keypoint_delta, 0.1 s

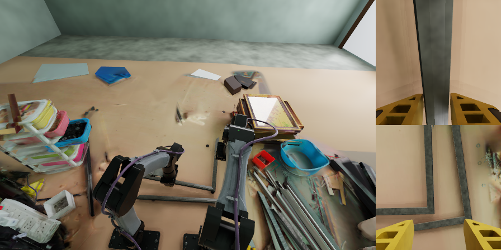R 172 574 371, 7 95 32, 98 0 -21, 42. L -79 781 361, 2 100 2, 19 -2 98, 20. Camera 813, 1 71 70, 100 -1 0

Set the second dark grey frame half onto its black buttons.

R500500500 L501513501494500477501499516
